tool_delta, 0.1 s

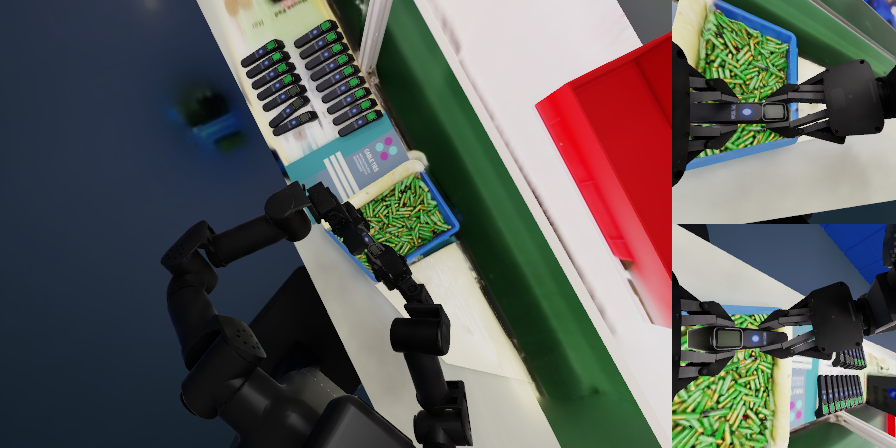R 113 1089 -26, -40 75 52, 80 1 60, 33. L 68 1090 31, 46 83 -30, -77 21 -61, 30. Camera 1215, 0 100 5, 100 0 0

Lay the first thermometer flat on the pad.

R504498501500500499467 L502500501500501500470
